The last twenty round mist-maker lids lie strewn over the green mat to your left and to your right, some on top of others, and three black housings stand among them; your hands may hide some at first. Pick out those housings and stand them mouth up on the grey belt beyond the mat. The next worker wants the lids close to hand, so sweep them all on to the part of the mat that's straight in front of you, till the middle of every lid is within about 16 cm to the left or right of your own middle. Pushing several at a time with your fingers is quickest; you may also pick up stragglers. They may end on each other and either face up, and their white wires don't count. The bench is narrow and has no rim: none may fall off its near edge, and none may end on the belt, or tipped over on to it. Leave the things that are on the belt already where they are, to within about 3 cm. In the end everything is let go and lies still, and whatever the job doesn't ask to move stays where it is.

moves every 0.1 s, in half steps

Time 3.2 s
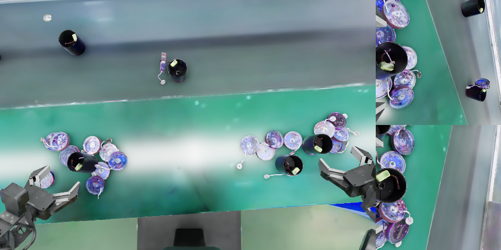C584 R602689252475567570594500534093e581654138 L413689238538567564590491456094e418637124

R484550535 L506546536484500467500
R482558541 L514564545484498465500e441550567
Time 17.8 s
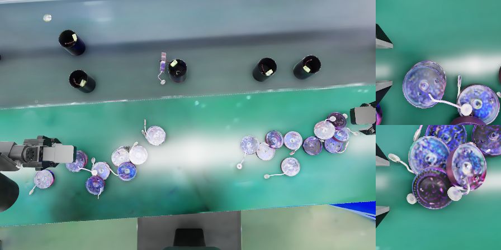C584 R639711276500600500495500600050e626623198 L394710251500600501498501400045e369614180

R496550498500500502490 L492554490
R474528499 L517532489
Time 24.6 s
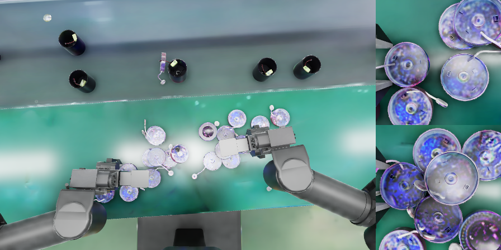C584 R549716259500600499484501599045e609649207 L444715234500600500492500400045e381644193

R421498522 L598504507500552500500
R441498517 L597504511500552500500
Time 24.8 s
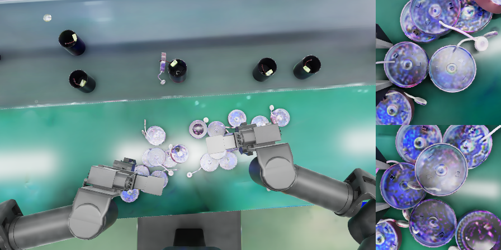C584 R542716260500600499483501599045e604652211 L451715235500600500478500402045e385648196

R492488508 L577502510500540500500
R528476503e530466507 L555500509502526500500
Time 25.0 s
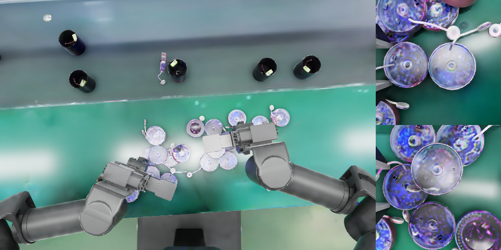C584 R540715261500600499483501599045e603653213 L460715236501600499463500407045e389652201

R556444497e558440499 L506488510502514500500
R564416493 L468476510
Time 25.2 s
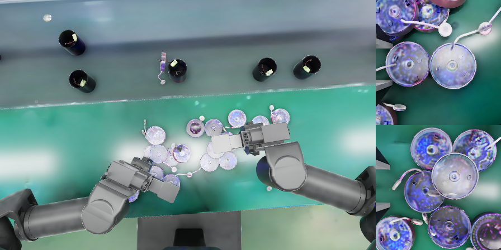C584 R547709260500600498483502599045e610645212 L461714236501600499457500410045e389651202

R574436462504490500500 L440444509e446432503
R585468434504480500500 L434418503502502502500e438414499
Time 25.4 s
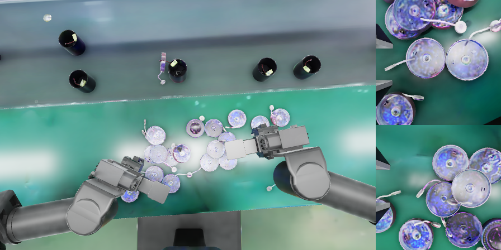C584 R555703256499600501478499598045e618637206 L455708236501600499457499410045e383644201

R592494405498492498500 L417440476502510502500
R595500401498508498500 L403474447502516500500
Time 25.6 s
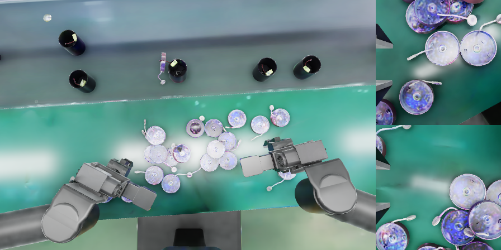C584 R564703247499600501477499597045e626625198 L447703233502600501453501412045e375631198

R586506406498522498500 L392496423498486502500
R580506416498532498500 L392504419498458504500
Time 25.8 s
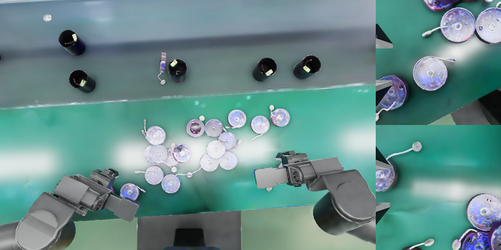C584 R572704237499600500487500599045e630611193 L437703226502600501461502408045e370615192

R569506429498536498500 L413510430498450504500
R565504441500538496500 L429510441496450504500
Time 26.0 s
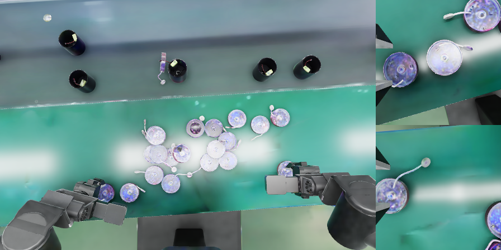C584 R579705230499600500502500600045e631600191 L429704219501600501479501402045e368605190

R550504454500532498500 L452506462498462502500
R540502466500526498500 L461502478500470502500
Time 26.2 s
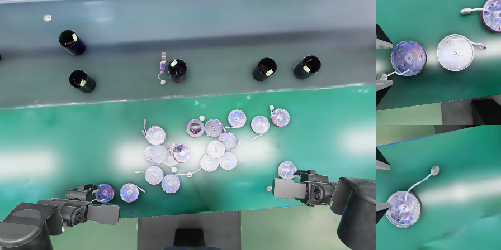C584 R583705225499600499513501599045e631594190 L425705216501600500492500400045e368600188

R523500485500514498500 L479500489500484502500
R510500498 L490498500
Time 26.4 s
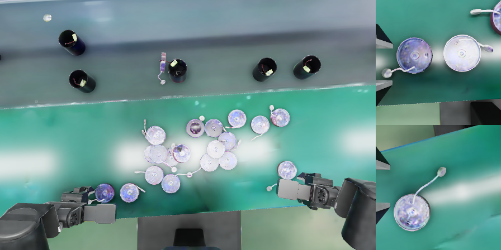C584 R585705224500600499516501599045e631592189 L423705215500600500496500400045e368598187

hold
hold
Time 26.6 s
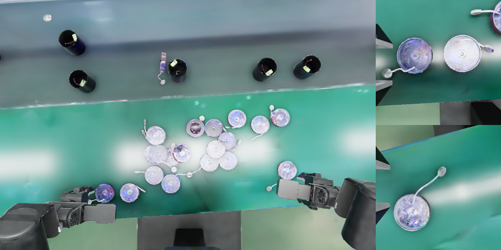C584 R585705224500600499516501599045e631592189 L423705215500600500496500400045e368598187

hold
R513500515502496500500 L478504499500488500500
R524500531502490500500 L460506500500476500500
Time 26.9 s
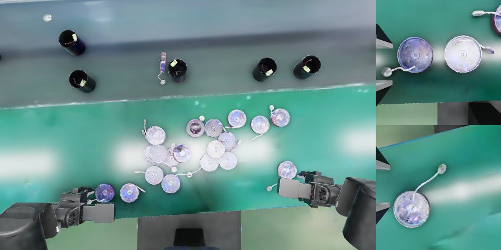C584 R586705225499600500515500599045e630592189 L422705214502600500499500400045e368597187

R536506544500486498500 L458526504500480504500
R538512550500482498500 L474546505500488502500
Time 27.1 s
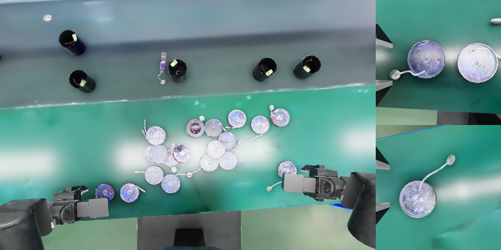C584 R590706231500600500508500600045e630591189 L417708215500600501508500400045e368596186

R526530533500490500500 L490550496
R511546512 L494546496
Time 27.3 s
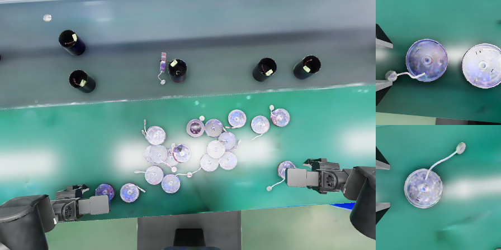C584 R593709235500600501505499600045e631594190 L416713215500600500510500400045e368600187

R500548498 L520526503500510500500
R500542494 L543510510500520500500
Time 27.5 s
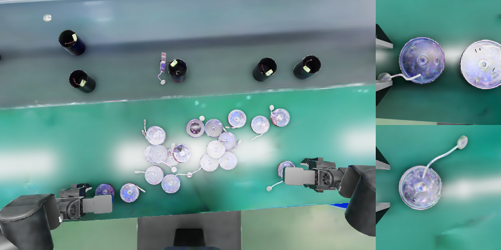C584 R593714235500600501505499600045e631598190 L419716216500600500505500400045e368605188

R472524497498494500500 L559502513500524500500
R444508501500488500500 L563500519500526500500
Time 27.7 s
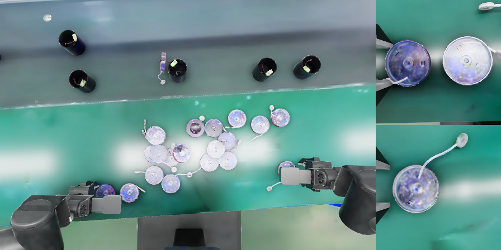C584 R590716235501600500502500600045e631603191 L424715218499600501495501400045e369612190

R412500504500482502500 L565500521498526498500
R400500505500478502500 L561502521498524498500
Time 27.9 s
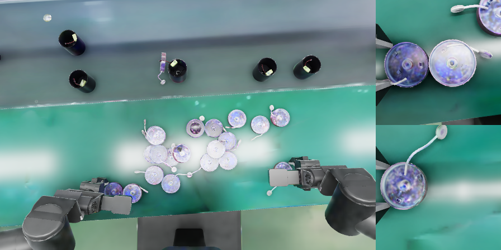C584 R585716235502600500497500600045e630609191 L430715220500600500488500401045e370618192

R392500503500476504500 L568504531500524498500
R394502499498476504500 L578504540500526500500
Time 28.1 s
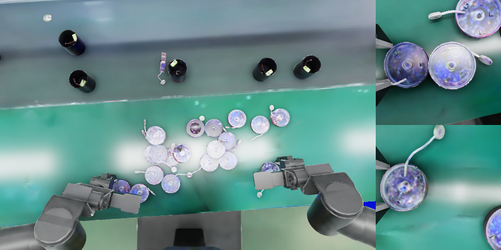C584 R571716236501600501486500599045e627622192 L438715224500600500477500403045e373628195

R392502501498476504500 L584504548500526500500e546592540
R390502503498474502500e451604520 L587504552500524498500e552582546
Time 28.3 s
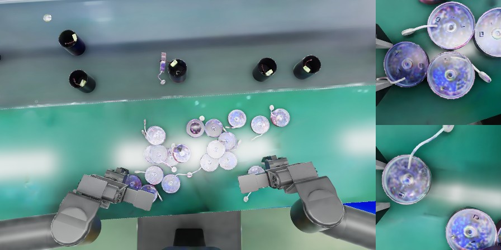C584 R563716236501600500479500598045e625630194 L445715228499600499469499405045e377635199

R390502503500474502500e443598527 L585504554502516498500
R390502501500476502500 L585500558504512500500
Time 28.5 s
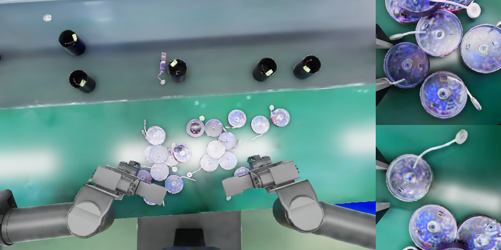C584 R550716237501600500468500595045e617642197 L456716234500600499462499407045e384644205

R412502502498480502500 L570500541502508500500
R430502505500484502500 L554500531
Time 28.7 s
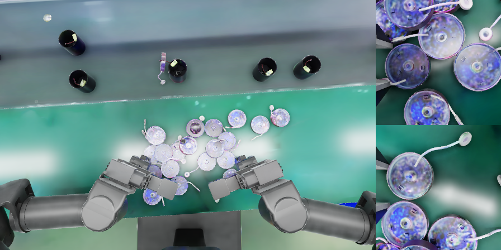C584 R541716237500600500462500592045e613647201 L463715238500600500460500408045e389648210

R484488509502492500500 L507492516
R524478507 L472482507
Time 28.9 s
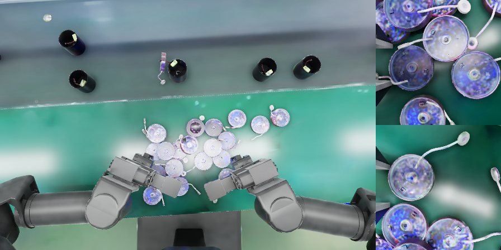C584 R541715237500600500459500591045e612647202 L463714239500600500460500408045e390648211

R553446515 L444450503500498502500
R559418521 L438422501
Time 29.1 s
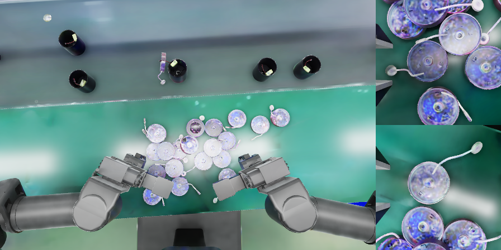C584 R546709238500600499459501591045e617641201 L457709238500600499460499408045e385643209

R569436551502504500500 L416438504502486500500
R578466578502508500500 L394468505502474500500
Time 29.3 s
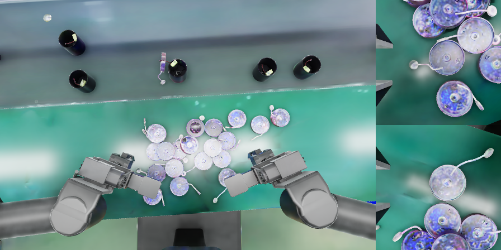C584 R553704243499600498460502592045e622634201 L448704239501600500466500406045e378634205

R591486598504512498500 L384496504500470502500
R595494608506512498500 L388508505500470502500
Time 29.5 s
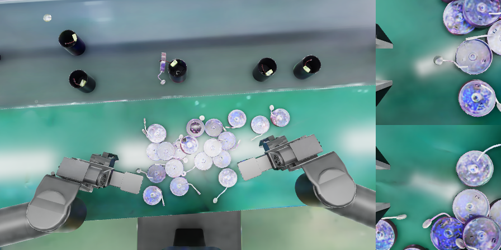C584 R562703252499600499464501593045e624628201 L437704239501600499477500403045e373624199

R595500608504512498500 L416510504500478502500
R595502606502512498500 L440506505502486504500
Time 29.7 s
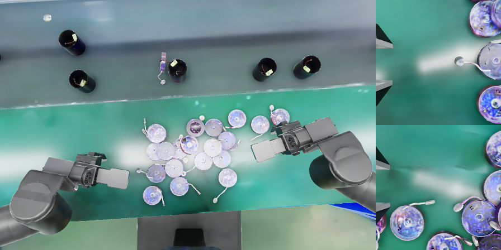C584 R571704263500600499467501594045e625625202 L430705239501600500483500401045e370617196

R587504598502512498500 L470504501500494502500
R580506590504512500500 L486502501
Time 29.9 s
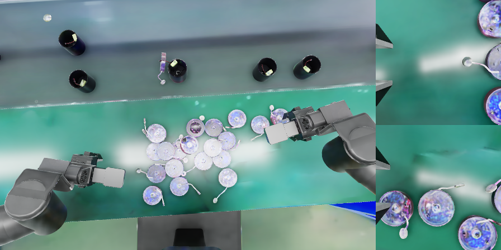C584 R580705272500600499471501596045e625625203 L427705239500600500485500401045e370615195

R557506565502508500500
R542502548
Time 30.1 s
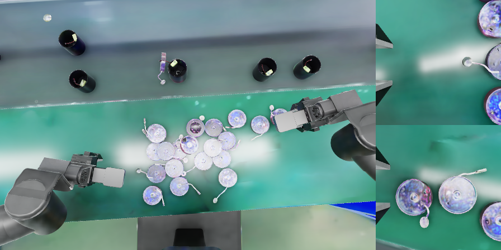C584 R585705277500600500473500596045e624626205 L427705239500600500485500401045e370615195

R517500525
R506498510
